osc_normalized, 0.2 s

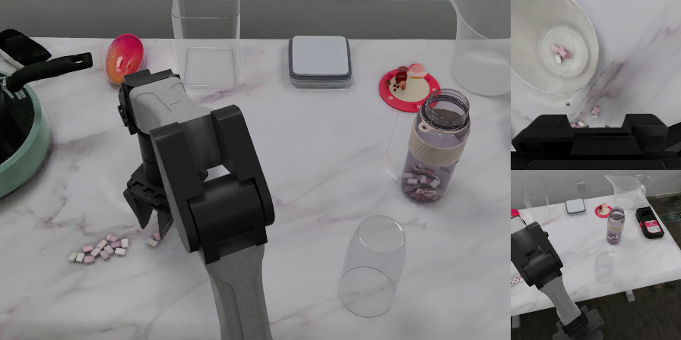R 325 65 47, 1 0 -100, -77 -64 0, 33. Camera -285 103 941, 59 -19 -79, -31 -95 0

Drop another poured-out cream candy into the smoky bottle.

[-0.009, 0.061, -0.090, -0.001, 0.026, 0.026, 0.14]
